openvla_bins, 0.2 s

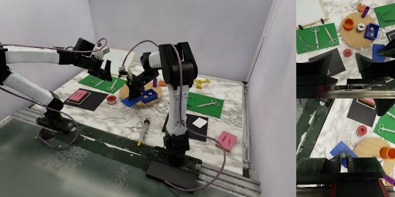R -92 -10 956, -77 51 39, -3 -63 77, 16. L -233 -121 1018, 53 11 84, 77 36 -53, 87. Camera 673, 0 -80 -59

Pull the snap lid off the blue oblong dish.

123 150 128 124 125 125 0 129 119 132 126 124 128 255
